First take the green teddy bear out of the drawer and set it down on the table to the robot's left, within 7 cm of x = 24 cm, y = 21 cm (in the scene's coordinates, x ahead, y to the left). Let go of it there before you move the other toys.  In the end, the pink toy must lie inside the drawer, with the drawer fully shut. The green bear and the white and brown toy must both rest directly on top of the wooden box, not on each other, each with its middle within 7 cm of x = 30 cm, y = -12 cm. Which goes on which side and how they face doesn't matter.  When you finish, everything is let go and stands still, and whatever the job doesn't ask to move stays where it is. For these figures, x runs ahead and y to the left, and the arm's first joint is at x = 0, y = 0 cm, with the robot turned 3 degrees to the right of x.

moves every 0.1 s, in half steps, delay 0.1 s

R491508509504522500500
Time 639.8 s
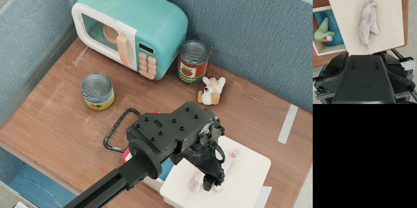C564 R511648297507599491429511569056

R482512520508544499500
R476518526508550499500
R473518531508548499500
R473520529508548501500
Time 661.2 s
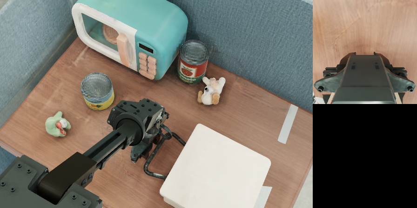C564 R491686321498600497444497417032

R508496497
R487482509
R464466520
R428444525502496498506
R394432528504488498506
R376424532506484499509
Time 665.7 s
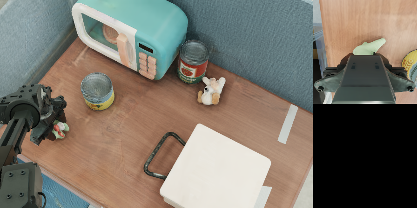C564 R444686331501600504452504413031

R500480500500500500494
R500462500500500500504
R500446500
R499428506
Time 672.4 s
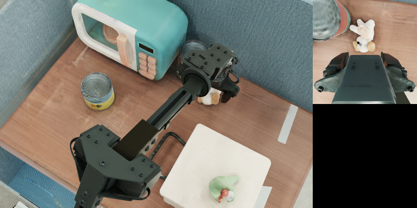C564 R524680348503599512410497544055

R505502508
R503494506
R503494506
R503492506
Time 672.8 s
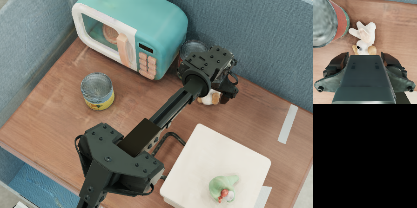C564 R524681348503599512410497544055

R502494504
R500496504
hold
hold
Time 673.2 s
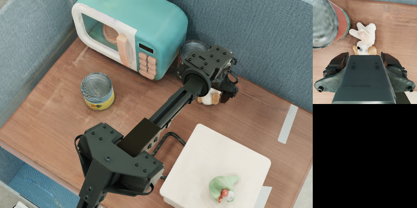C564 R524681349503599512411497545055

R502496502
hold
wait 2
R500520500
R498538502
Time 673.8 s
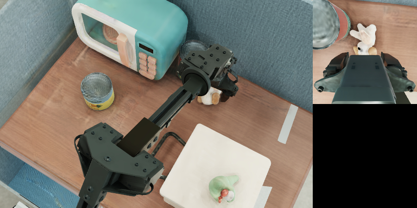C564 R525681350504599514411498545055

R496550502
R496554500
R496546500
R498536498
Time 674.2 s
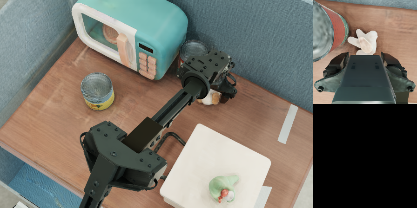C564 R525688351505599515411498545055

R496522498498500502494
R496510498498500502494
R496506498498500502488
R498508496498500502488
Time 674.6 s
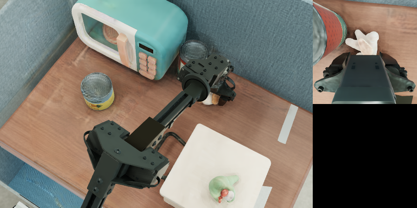C564 R525690351505599515411498545046

R498506496498500502488
R498506496498500502488
R498504498498500500494
R500504496498500500494
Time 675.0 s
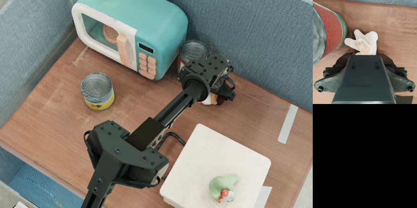C564 R525690351505599514411498545041

R501484492498500502494
R505464487500500500504
R510444483
R512428481
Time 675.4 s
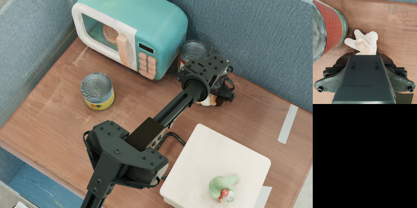C564 R524688350503599513411497545041

R513446489
R512474495
R506490497
R504492496
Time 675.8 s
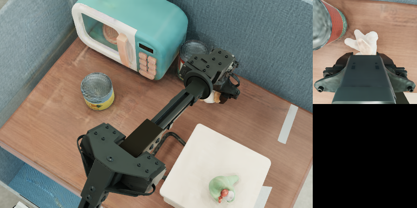C564 R525682348503599513411497545041

R502492498
R502492498
R502492498
R504494500
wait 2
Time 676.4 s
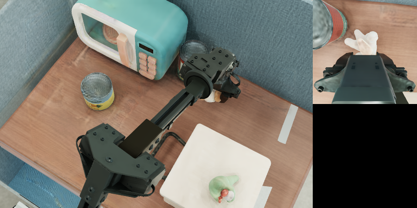C564 R525681348504599513411497545041

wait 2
R496480480
R494460460
R490430437
R488414419
R485406411
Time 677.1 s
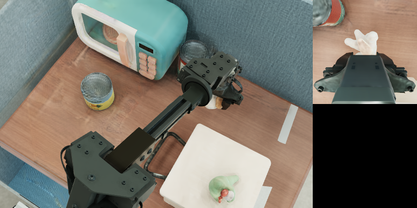C564 R524670337504599512410499544041

R485404411
R483406411
R485406411
R487452423
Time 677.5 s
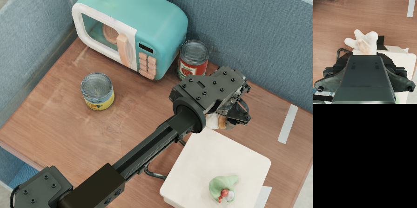C564 R521651319504599512410499544041

R488496435
R491542465
R497564490
R496570500
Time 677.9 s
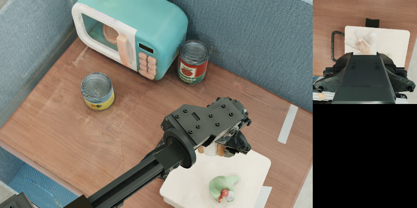C564 R520656310506599513411499545041

R496562502
R498548502
R496536502
R496520504500500504516
